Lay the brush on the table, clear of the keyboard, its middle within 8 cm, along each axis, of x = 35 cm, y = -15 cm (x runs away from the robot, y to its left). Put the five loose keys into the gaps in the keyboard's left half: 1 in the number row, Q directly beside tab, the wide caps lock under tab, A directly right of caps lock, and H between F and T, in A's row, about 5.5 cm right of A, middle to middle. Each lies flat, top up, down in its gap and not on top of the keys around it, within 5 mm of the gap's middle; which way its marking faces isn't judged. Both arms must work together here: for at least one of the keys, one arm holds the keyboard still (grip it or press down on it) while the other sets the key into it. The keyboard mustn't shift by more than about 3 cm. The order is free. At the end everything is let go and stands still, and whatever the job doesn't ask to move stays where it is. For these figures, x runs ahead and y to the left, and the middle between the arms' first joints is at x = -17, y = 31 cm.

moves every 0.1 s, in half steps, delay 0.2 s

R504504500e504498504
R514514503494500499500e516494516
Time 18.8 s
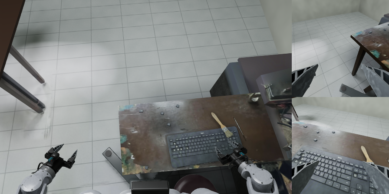C566 R603766296469559575592498540079e605698180 L403767292528558576593502464079e401684181

R527532509486500497500e533490534
R543542517481498494500e547486553
R552550524477496494500e555482572
R555556534475496493500e559480591
R556558544473496491500e557482607
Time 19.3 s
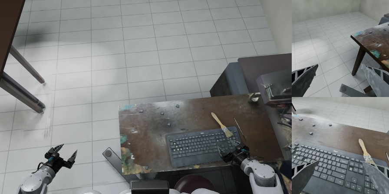C566 R612774299471569567592500540079e612696190 L403767292528558576593502464079e401684181

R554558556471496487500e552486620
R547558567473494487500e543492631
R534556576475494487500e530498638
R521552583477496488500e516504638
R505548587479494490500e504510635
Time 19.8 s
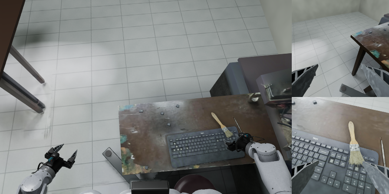C566 R626789312477585548591501541079e623694218 L403767292528558576593502464079e401684181

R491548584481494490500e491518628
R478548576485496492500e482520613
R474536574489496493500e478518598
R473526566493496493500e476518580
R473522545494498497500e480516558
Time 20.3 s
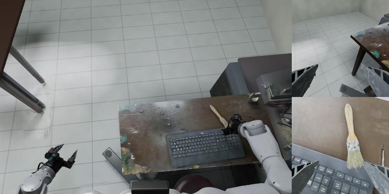C566 R625800332484593534590500543079e622696245 L403767292528558576593502464079e401684181

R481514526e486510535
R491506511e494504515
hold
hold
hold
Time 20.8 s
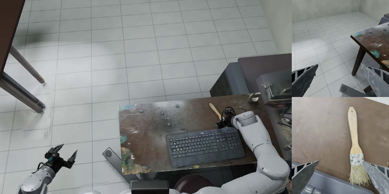C566 R621803338485594531590500544079e619698255 L403767292528558576593502464079e401684181

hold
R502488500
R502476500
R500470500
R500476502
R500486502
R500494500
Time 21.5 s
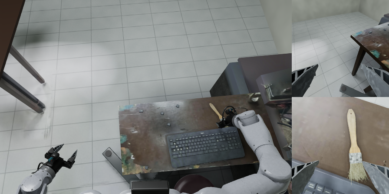C566 R622798338485594531590500544079e620697254 L403767292528558576593502464079e401684181

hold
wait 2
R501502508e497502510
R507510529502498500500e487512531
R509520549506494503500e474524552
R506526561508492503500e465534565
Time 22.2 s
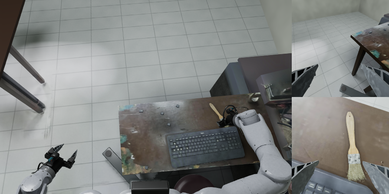C566 R623798341484593532590500544079e618698256 L403767292528558576593502464079e401684181

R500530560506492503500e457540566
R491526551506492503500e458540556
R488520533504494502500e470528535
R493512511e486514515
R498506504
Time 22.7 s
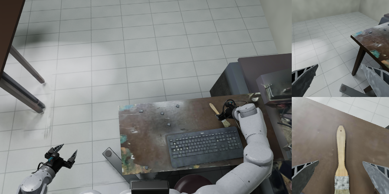C566 R623803354479591536587500550079e612705268 L403767292528558576593502464079e401684181

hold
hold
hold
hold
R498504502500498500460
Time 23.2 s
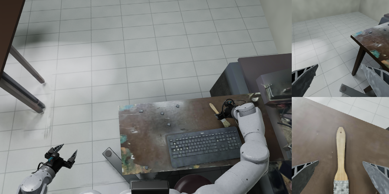C566 R623804354479591536587500550079e610707270 L403767292528558576593502464079e401684181

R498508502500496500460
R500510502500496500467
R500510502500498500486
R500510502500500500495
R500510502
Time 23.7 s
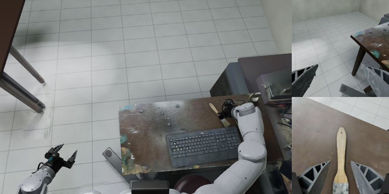C566 R623805355478591536586500552031e608709271 L403767292528558576593502464079e401684181

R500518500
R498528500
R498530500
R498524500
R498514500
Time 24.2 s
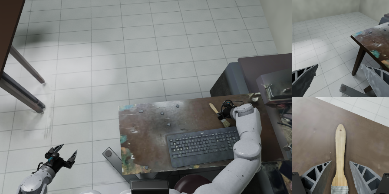C566 R623810355478590536586500552031e605712273 L403767292528558576593502464079e401684181

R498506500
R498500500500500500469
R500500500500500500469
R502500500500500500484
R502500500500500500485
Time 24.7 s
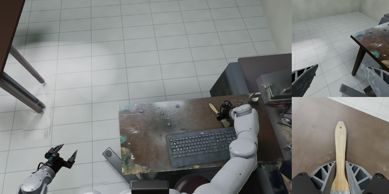C566 R622812355478591536585500552016e603714274 L403767292528558576593502464079e401684181

R498500500500500500485
hold
R502486500
R502476500
R504468500
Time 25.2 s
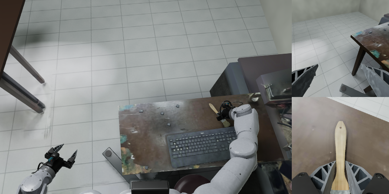C566 R622811355478591536586500552016e604713274 L403767292528558576593502464079e401684181

R504468498
R504468498
R504470498
R504470500
R504476500
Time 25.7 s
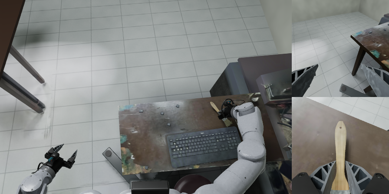C566 R622803355478591536586500552016e609707271 L403767292528558576593502464079e401684181

R502488500
hold
hold
R502502498
R502502498
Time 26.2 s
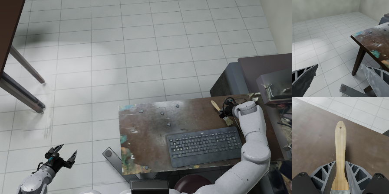C566 R622800355478591536586500552016e610706270 L403767292528558576593502464079e401684181

hold
hold
R486512515506500497490e498506500
R459534542519500494490e494522501
R443538546521498496490e490528503
R458526520510498501490e494518501
R484508502
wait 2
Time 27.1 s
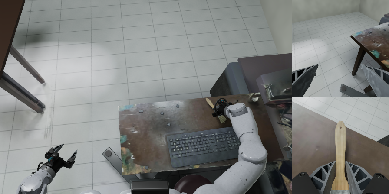C566 R616806362481587546585491551016e609709270 L403767292528558576593502464079e401684181

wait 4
R500506500
R500510500
R498510500
R496510502
R498510502
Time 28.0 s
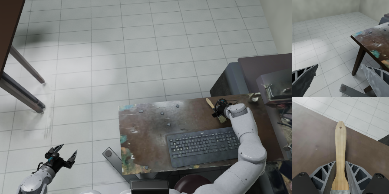C566 R616807362481586547586491551016e609710270 L403767292528558576593502464079e401684181

R498510500
R498508500
R498508500
R496510500
R496510500
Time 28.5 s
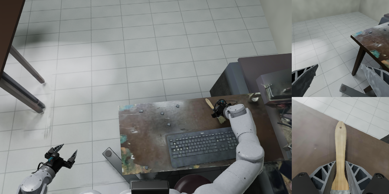C566 R616809362481586547586491551016e607711271 L403767292528558576593502464079e401684181

R498510502
R498510502
R498508500
R496504498
R496504498
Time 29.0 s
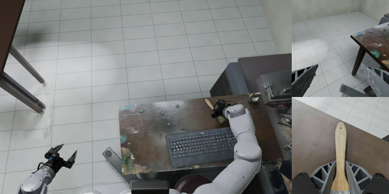C566 R616811363481586547586491551016e606712272 L403767292528558576593502464079e401684181

R498502498
hold
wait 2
R498502498498500500515
R498502498498500500515
R500500500500498500511
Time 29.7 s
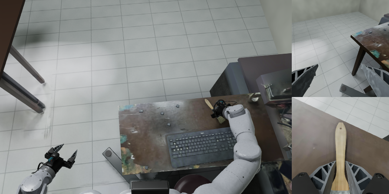C566 R615811362481587546586491551018e606713272 L403767292528558576593502464079e401684181

hold
hold
hold
R500488500
R500476500
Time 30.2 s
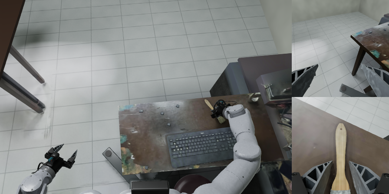C566 R615811362481587546585491552029e607712272 L403767292528558576593502464079e401684181

R504466502
R504466502
R504466502
R504472502
R504482502
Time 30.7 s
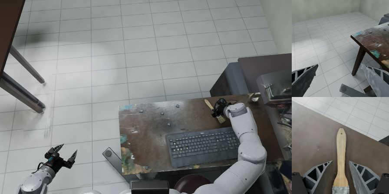C566 R615805362481587546585492552029e609708270 L403767292528558576593502464079e401684181

R504494500
hold
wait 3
R467504509498496500500e493502509
R378514527492480501500e470508537
R272518542487462505500e439516566
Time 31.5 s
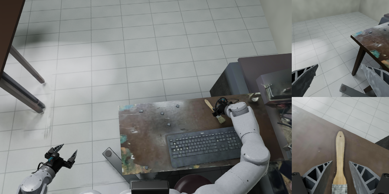C566 R614804362481587545585491552029e608708272 L403767292528558576593502464079e401684181

R212510540487452507500e419518578
R228502520489454505500e418516570
R312496506494470503500e439510546
R415496503498486502500e472504521
R479496504
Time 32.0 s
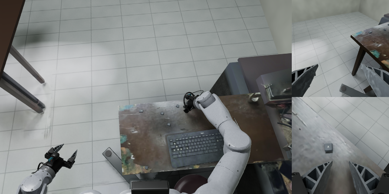C566 R559807368468591527564500577029e596710283 L403767292528558576593502464079e401684181

R498496504
R498496502
R496498502
R498498502
R498498502
hold
R498510500500496500500
R500520500500494500500
R502520496
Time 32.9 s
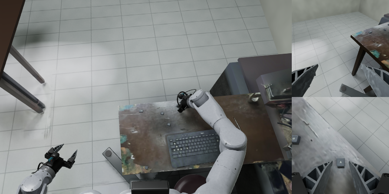C566 R557807369467590527562499579029e593711285 L403767292528558576593502464079e401684181

R502520496
R500520496
R500520496
R500512496
R500506496
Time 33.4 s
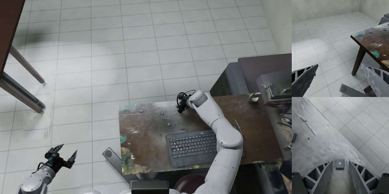C566 R557811369466590526561499580029e590713286 L403767292528558576593502464079e401684181

R502504496498500500482
R502504496498500500482
R502504498500500500490
R500504498
R500504498
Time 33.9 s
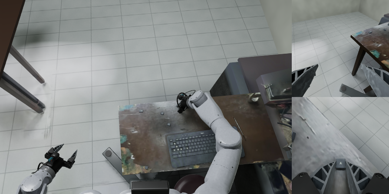C566 R557811369466590526561500580015e590713286 L403767292528558576593502464079e401684181

R502504496
R502492498500500500506
R500480498
R502468500
R502464504
R503464506
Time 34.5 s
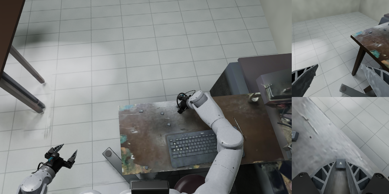C566 R557809367466591525560500580015e592712285 L403767292528558576593502464079e401684181

R501468506
R501478506
R499488506
R499492506
R499494506
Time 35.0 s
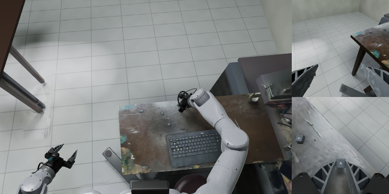C566 R557804367466591525560500580015e594709285 L403767292528558576593502464079e401684181

R499494506
R499494506
R500496504
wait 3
R494498497500496500500e498498502
R477496490502484502500e500498500
R456496477506470503500e502500498
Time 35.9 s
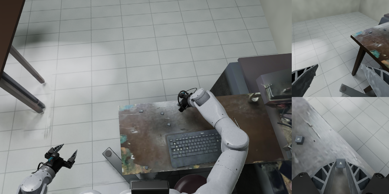C566 R557803368466590526560500580015e594709285 L403767292528558576593502464079e401684181

R436496461507456507500e504500496
R424494440509444509500e509498495
R422496417509432507500e511498493
R425496392507420507500e511498493
R435494373505414507500e511498493
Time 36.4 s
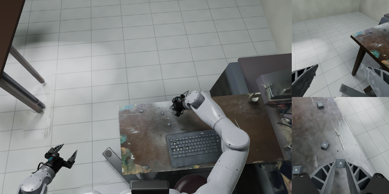C566 R540801356452587514518494598015e595708284 L403767292528558576593502464079e401684181

R455498356504408504500e511496491
R478500349502402502500e511498493
R506502352502402498500e511498493
R528502364503404494500e511496491
R551504383503406492500e511498491
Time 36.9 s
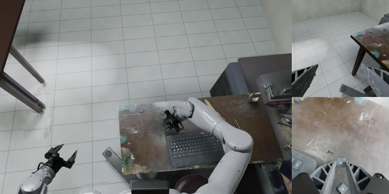C566 R531801320456586473435490576015e598708282 L403767292528558576593502464079e401684181

R562504406503412490500e509498493
R566502430505420490500e509498493
R561500452505430490500e509498493
R553500471505444490500e507498495
R538500484505460492500e504498496
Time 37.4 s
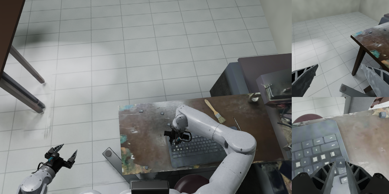C566 R548801298497590457400497501015e600707280 L403767292528558576593502464079e401684181

R523500490502478496500e502500496
R509500495500492500500e502500498
R504502496
hold
hold
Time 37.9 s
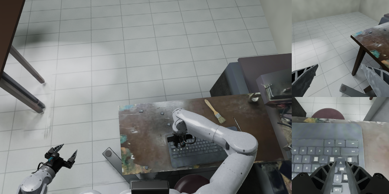C566 R552801297505591459401500486015e601707280 L403767292528558576593502464079e401684181

hold
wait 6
R500504498
R500508496
R500508496
R502508496e493484511
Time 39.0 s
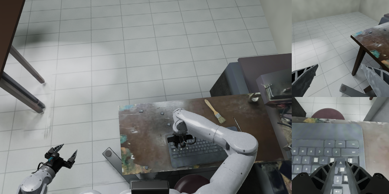C566 R552802296505591459401499486015e601706280 L403767292528558576593502464079e401684181

R502508496e491480513
R504504502
R500504502
R500504502
R500506502
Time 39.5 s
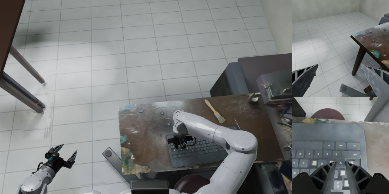C566 R553804295505591458401499486015e600705281 L403767292528558576593502464079e401684181

R500508502
R500510502e489494511
R500510502e489492511
R501506506
R502506504
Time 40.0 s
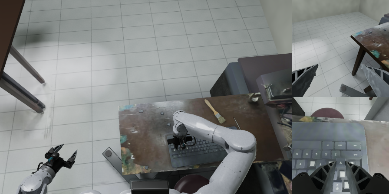C566 R553806295505591458401499486015e599705282 L403767292528558576593502464079e401684181

R502504502
hold
hold
hold
hold
hold
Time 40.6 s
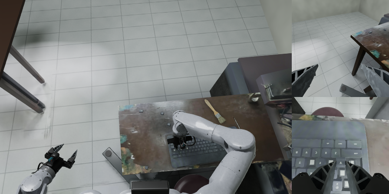C566 R553806295505591458401499486015e599704282 L403767292528558576593502464079e401684181

hold
hold
R500500500500500500514
R500500500500500500506
hold
hold
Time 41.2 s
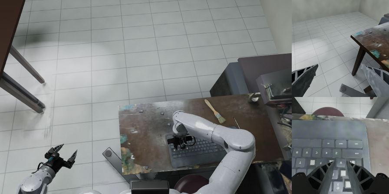C566 R553807295505591458401500486024e599704282 L403767292528558576593502464079e401684181

R500486502500500500508
R500474502500500500508
R500470504500500500505
R502470502
R502468502
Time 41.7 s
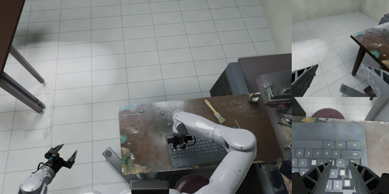C566 R553803295505590458401499486029e599702282 L403767292528558576593502464079e401684181

R502474502e502472502
R502486502e498480504
R502494504
hold
hold
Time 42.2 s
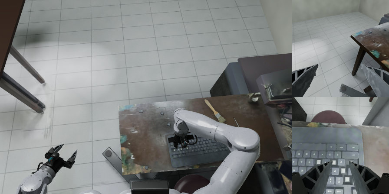C566 R553798295506591458401500486030e599698283 L403767292528558576593502464079e401684181

hold
R481502494e491500507
R436508477496506504500e467502525
R384514456489510505500e437504546
R354520438489512505500e410506557
R343524423490514501500e391508557
R356526415492512497500e384508550
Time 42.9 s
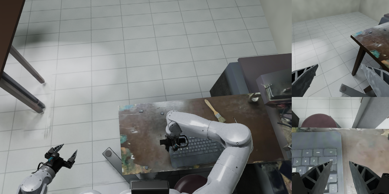C566 R532801288498588453400496497030e589699289 L403767292528558576593502464079e401684181

R378528419496508496500e387506538
R413524431499506494500e405504524
R450514455e438502514
R482506480e473502505
R496502496
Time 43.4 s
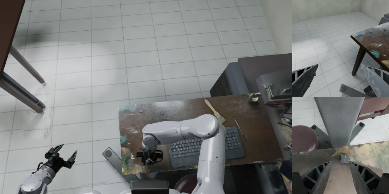C566 R505807270496587450400499507030e567700298 L403767292528558576593502464079e401684181

hold
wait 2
R500510502500514498500
R498520504500526498500
R502524502498518500500
R502526500
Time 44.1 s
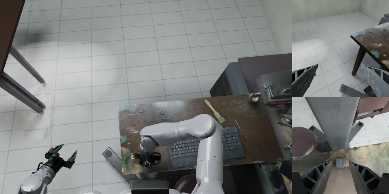C566 R504809270492587451401500516030e565701298 L403767292528558576593502464079e401684181

R502516500
R500504498
R500500500500498500481
R500500500500498500481
R500500500500500500490
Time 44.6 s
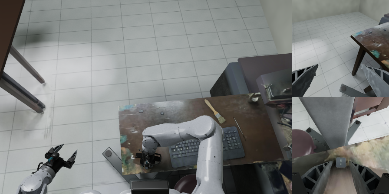C566 R504812270491586451402500518021e566704298 L403767292528558576593502464079e401684181

R500500500500500500495
R500500500500500500495
R500500500500500500495
R500488500500500500505
R500476500
R498468504
R498468504
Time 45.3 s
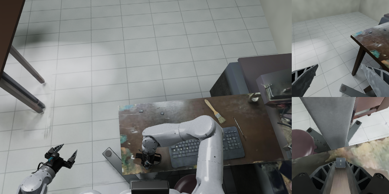C566 R505810270491586450402500518016e567702298 L403767292528558576593502464079e401684181

R498474504
R498474502
R498472502
R498468502
R498468504
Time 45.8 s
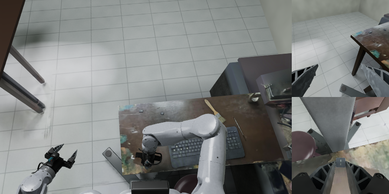C566 R505803270491586450402500518016e569698298 L403767292528558576593502464079e401684181

R498474504
R498486502
R498494502
hold
hold
